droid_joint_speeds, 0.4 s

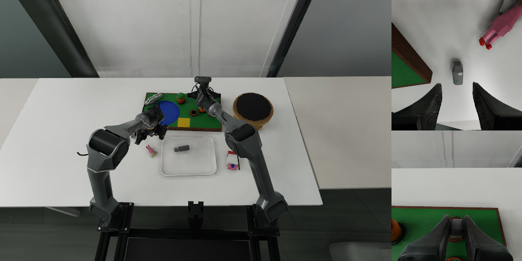R joints 31 137 -113 -43 35 60, 580 -65 98, 75 -3 -66, -4 -100 1, 20. L joints -26 112 -72 31 63 61, 358 240 63, 14 48 -87, -96 28 0, 43. Camera -137 -21 907, 52 0 -86, 0 -100 0

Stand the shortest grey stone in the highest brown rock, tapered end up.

[0.00, 0.04, -0.03, 0.00, 0.00, -0.01, 0.93, 0.00, -0.01, 0.00, 0.00, 0.00, 0.00, 0.56]
